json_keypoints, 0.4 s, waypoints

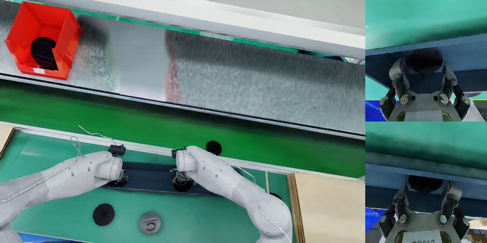R 462 -70 18, 0 0 -100, 21 -98 -1, 86. L 450 222 19, 17 -1 -98, -6 -100 0, 85. Camera 148 24 1016, 54 -6 -84, 7 -99 11
{"right": {"points": [462.3, -70.4, 137.8, 450.9, -18.1, 18.0, 472.6, -121.6, 17.5]}, "left": {"points": [428.8, 223.3, 137.5, 446.5, 169.7, 19.3, 452.9, 274.6, 19.3]}}

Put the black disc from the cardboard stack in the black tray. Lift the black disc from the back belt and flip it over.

{"right": {"points": [461.5, -72.1, 180.8, 449.6, -19.0, 61.0, 472.4, -124.4, 60.5]}, "left": {"points": [429.3, 224.0, 164.4, 447.1, 169.9, 46.3, 453.4, 275.6, 46.3]}}
